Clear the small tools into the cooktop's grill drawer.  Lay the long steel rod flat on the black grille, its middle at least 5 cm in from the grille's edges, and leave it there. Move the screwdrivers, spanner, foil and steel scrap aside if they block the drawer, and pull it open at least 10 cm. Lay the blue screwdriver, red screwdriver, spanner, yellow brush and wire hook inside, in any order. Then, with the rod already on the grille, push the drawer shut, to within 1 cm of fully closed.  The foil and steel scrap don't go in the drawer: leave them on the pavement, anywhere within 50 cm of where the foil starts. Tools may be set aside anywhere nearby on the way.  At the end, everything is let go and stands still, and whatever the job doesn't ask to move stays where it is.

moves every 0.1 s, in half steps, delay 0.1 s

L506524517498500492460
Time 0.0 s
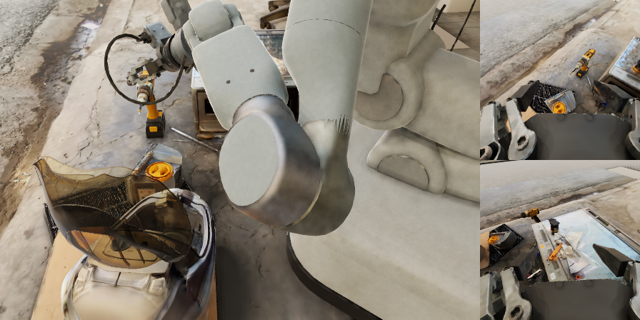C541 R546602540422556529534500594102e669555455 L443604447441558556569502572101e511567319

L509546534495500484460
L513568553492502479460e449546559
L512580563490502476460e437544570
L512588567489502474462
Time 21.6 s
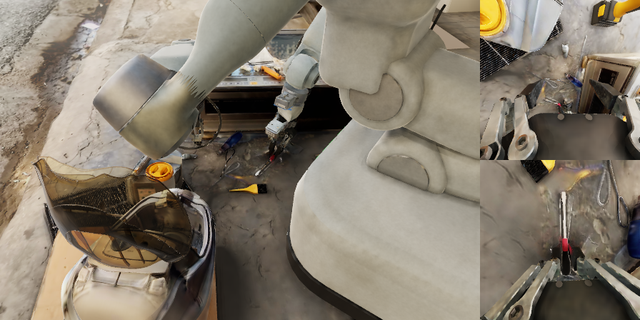C541 R524698484477597490418486555016e592566541 L470659466498589546495454589089e471564347

R499476503500500500485e488480514 L518496468511502503500
R497460499501500502485 L507494489507500503500
R500452493 L503500493
R498460489
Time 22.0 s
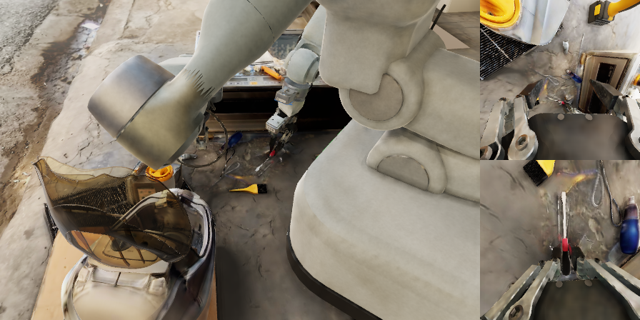C541 R525692484477597490418486556016e591563543 L472658462497587550496450587089e474561339

R493470492
R496484498e488488507
R500494500e487490505
hold
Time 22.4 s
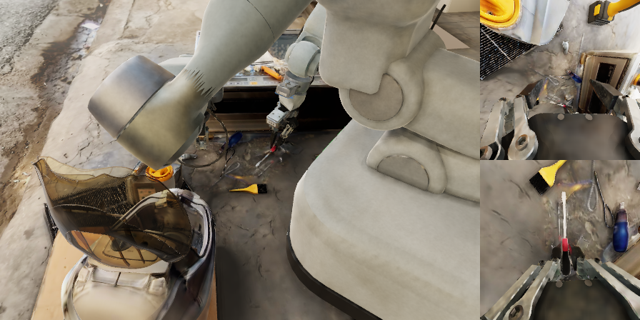C541 R525688484477597490418486556016e591561545 L472659462497587550496450587089e474561339

R500498496
R498498497
R498498497
hold
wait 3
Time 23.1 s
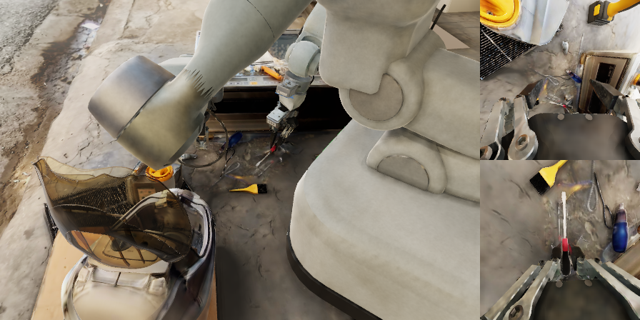C541 R525688483477597490418486556016e591560545 L472658462497587550496450586089e474561339

hold
R517488509499510498490
R536476518498520497490
R560482527496526498490
R570488528496526498490
R567498525495532496490
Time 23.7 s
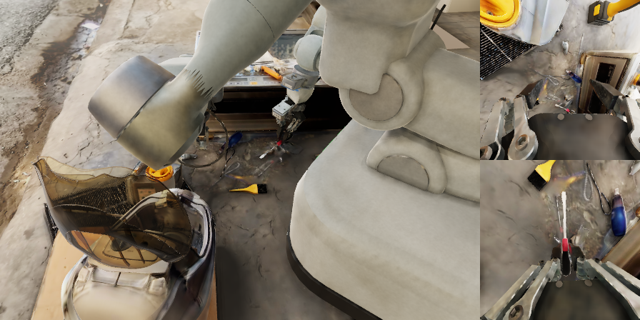C541 R532684487476597492427488567016e599557546 L472658462497587550496450586089e474561339

R550500517493536497490
R552502520493536497490
R565504526495536496490e548478502
R570506531495536496490e546472503
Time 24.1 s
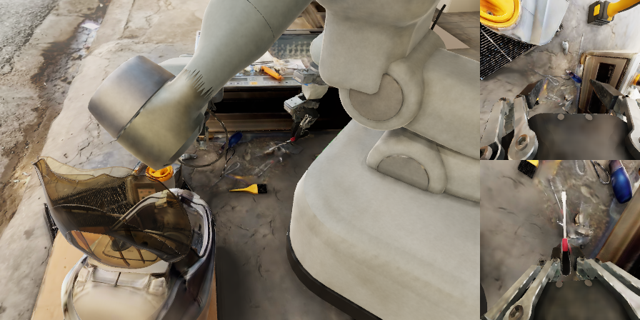C541 R543684492476597494446492584016e612555546 L472658462497587550496450586089e474561339

R570506528495536496490
R571506530495536496490
R570504528495536496490
R558506526495536496490
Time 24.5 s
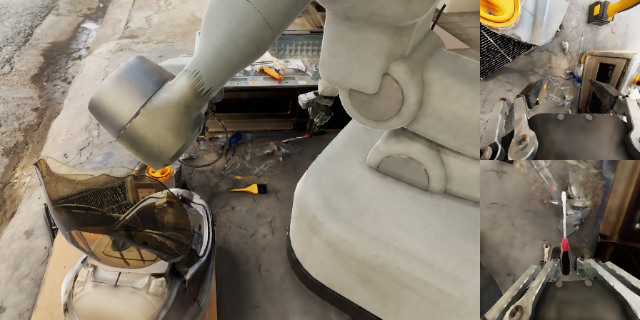C541 R556685498477597496470497595016e621550546 L472658462497587550496450586089e474561339

R545506520495536496490
R539526519496522498490
R543544521499510498490
R533552515
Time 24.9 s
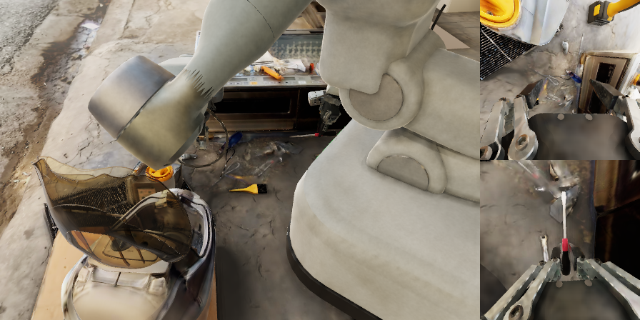C541 R564688502478597497490500599016e626548544 L472658462497587550496450586089e474561339

R516550504
R504536500
R507524503
R507512500499500498514
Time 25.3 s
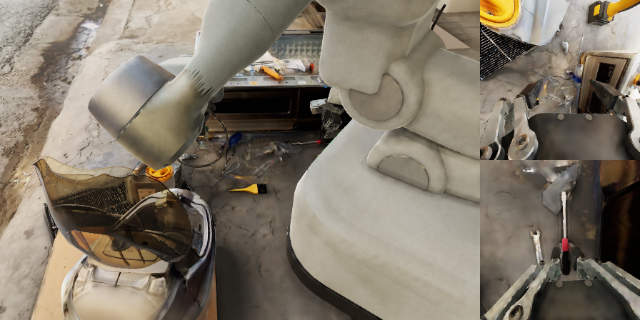C541 R567697503479598498491500600016e625552543 L472658462497587550496450586089e474561339

R507506500499500498513
R504502500500500500511
R504502500
R504502500
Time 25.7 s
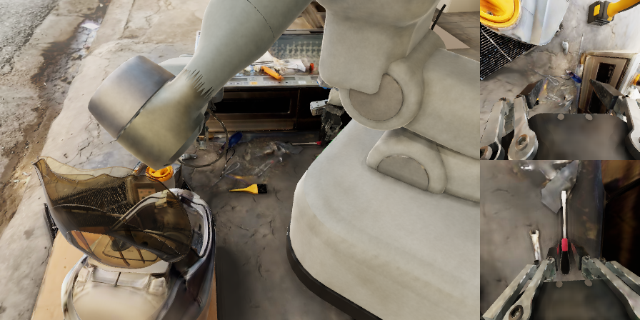C541 R567697503479598498491500600027e625552543 L472658462497587550496450586089e474561339

R503500501
R503500501
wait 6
R493470500
R484442500
R450424498500500500519
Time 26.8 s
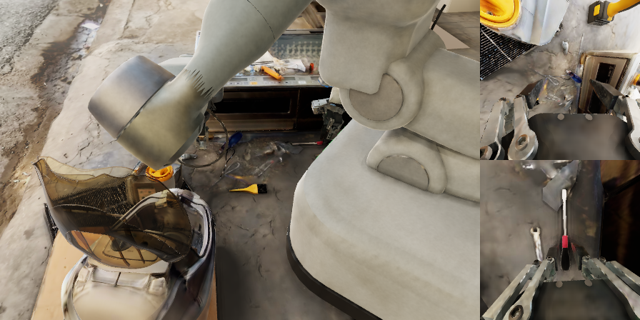C541 R568694503480598498491500600027e625551544 L472658462497587550496450586089e474561339

R420422494500500500519
R410448493504484502514
R420476494507468503500
R409492492507464500500
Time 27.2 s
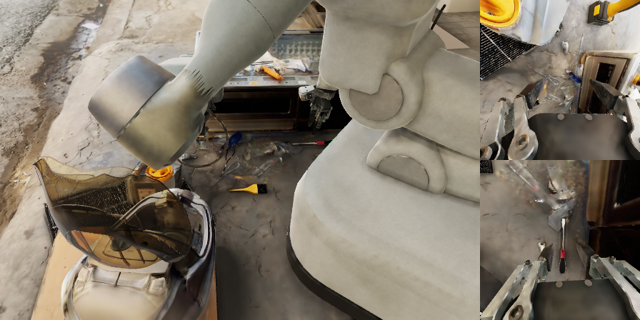C541 R555683502480598498483498599046e622548546 L472658462497587550496450586089e474561339

R390496496509464499500
R373494494507464500500
R377494497509466499500
R378494503512464500500
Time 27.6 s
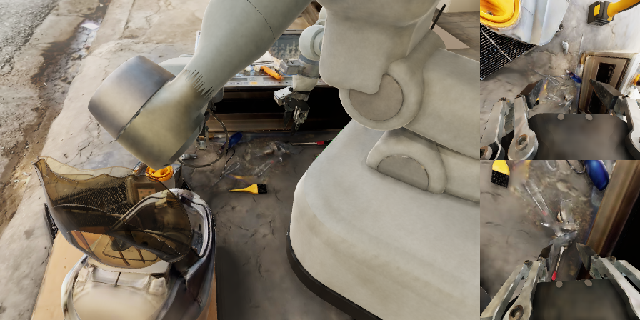C541 R532682498482598497456495590046e599552548 L472658462497587550496450586089e474561339

R379496507512462500500
R381496508511464498500e336458491
R380496509511464498500e347458478
R398496510512462500500
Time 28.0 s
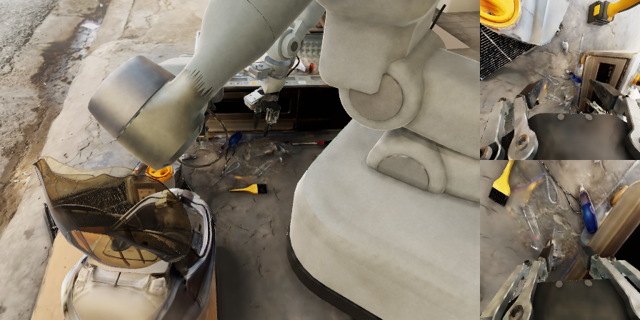C541 R511681497484599498436491577046e572548548 L472658462497587550496450586089e474561339

R420496511513464499500
R433508512509474499500
R429518517507482500500e414474461
R454524525506488499500e431476467
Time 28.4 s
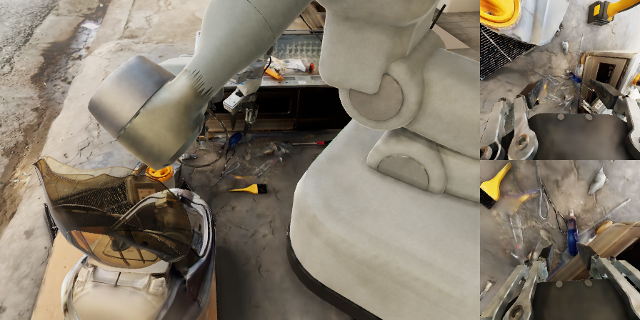C541 R496682497484599500421488560046e553543543 L472658462497587550496450586089e474561339

R476520526506488499500
R496512521504494500500
R497504507
hold
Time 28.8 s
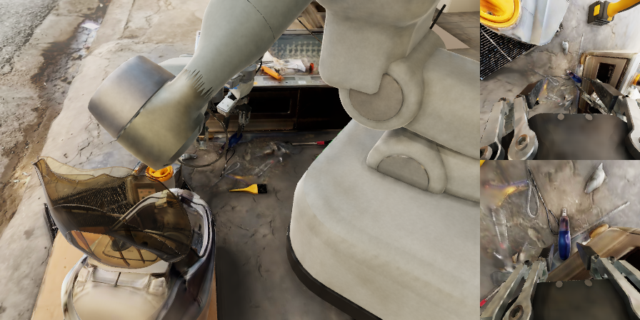C541 R492686501485599502418486555046e544541538 L472658462497587550496450586089e474561339

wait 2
R497526502500504500500
R494552506500508500500
R496554505
R493542504
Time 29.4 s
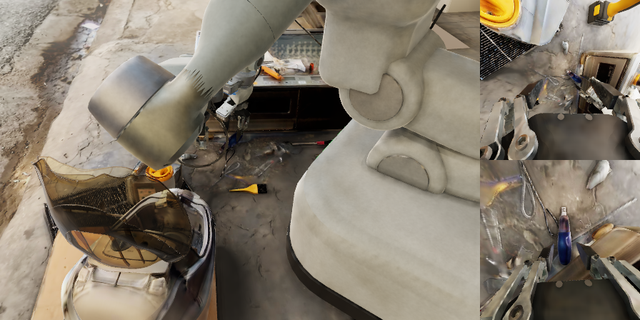C541 R491693501485599502419486557046e544545536 L472658462497587550496450586089e474561339

R495524503
R499516503
R498508501500500500487e488496491
R499504498500500500487e486492492
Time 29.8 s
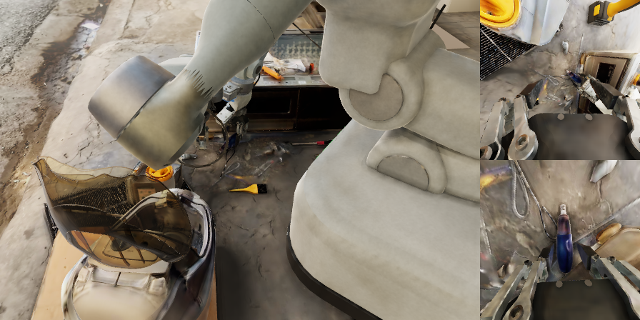C541 R490697502485599502420486558045e543548534 L472658462497587550496450586089e474561339

R498500504500498500460
R498498504500500500464
R498498501500500500469
R498498501500500500469
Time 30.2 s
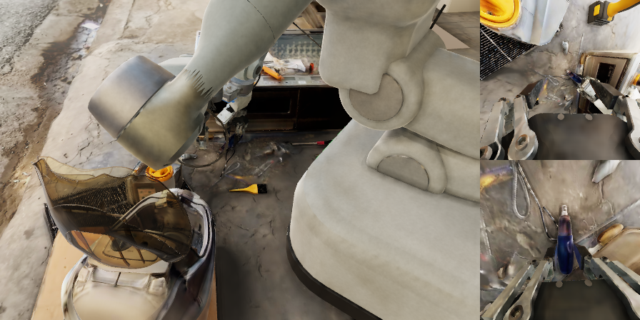C541 R490697502485599502419487557032e542548533 L472658462497587550496450586089e474561339

R498498501500500500469
R499494475
R501492451
R501468451
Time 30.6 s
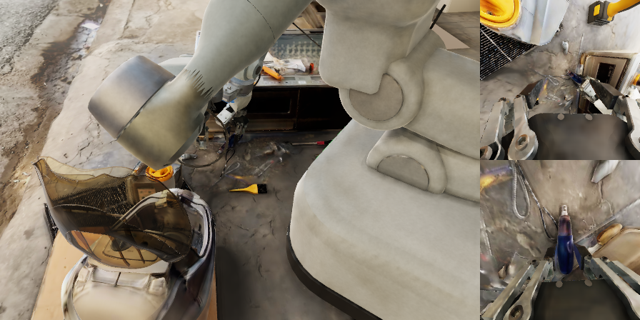C541 R490696500485599503420486558032e541547533 L472658462497587550496450586089e474561339

R505450469
R498450492
R497462495
R501482497
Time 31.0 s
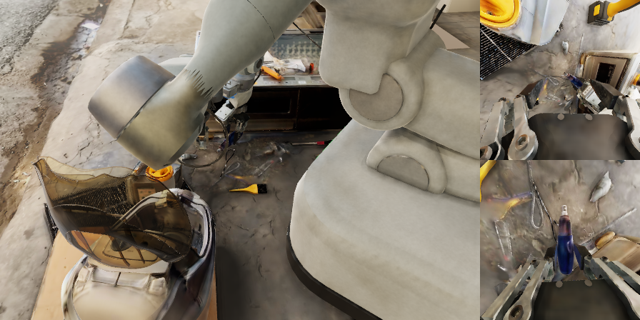C541 R490688494485599502419487557032e541544534 L472658462497587550496450586089e474561339

R500494500e490486499
Re490490495
hold
hold
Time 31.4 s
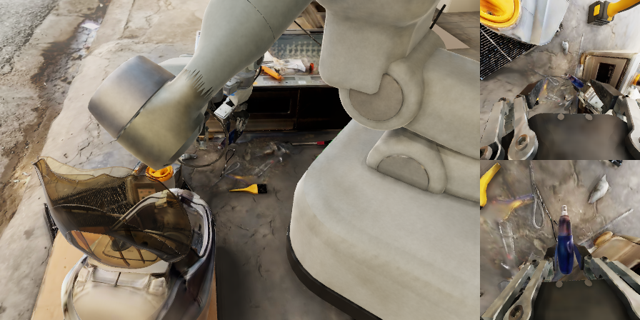C541 R490687494485599502419487558032e540541535 L472658462497587550496450586089e474561339

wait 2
R512484500498510501490
R526470501497520499490
R542454500496530498490 L512506512509500499500
R547446497493534497490e533466536 L522512524521500499500
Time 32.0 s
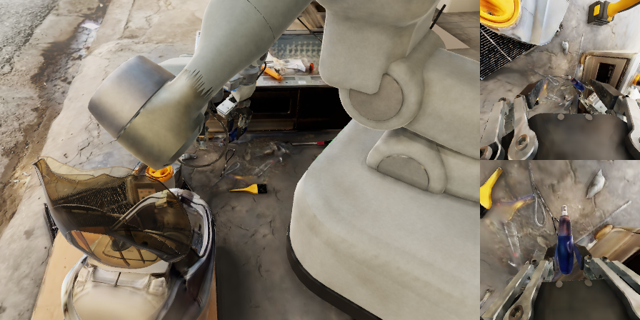C541 R494683495486599503426487566032e544540538 L472658463497586551496448586089e474561339

R551442495493536497490e532458534 L534524529529500501500
R548440502496534498490 L543532533533500501500
R553442503493536497490 L550538533534500498500
R549444501492536498490 L545538532535500500500
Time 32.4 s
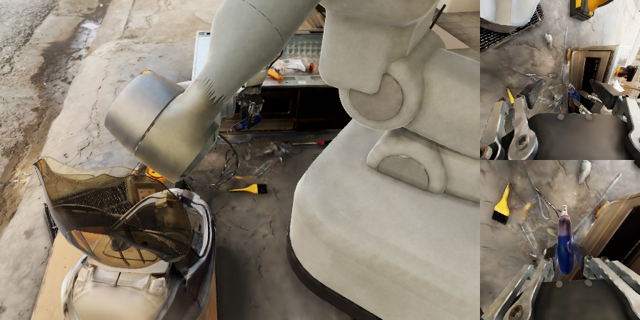C541 R504672495488599503446491584032e553534546 L478660471496571570498430571089e479565338

R554440505493536497490e544454530 L540538532535500500500
R559436504493536497490e537442527 L539540530533500501500
R559432513496534498490 L535540531533500501500
R563436516496536498490 L532540530535500500500e554562535
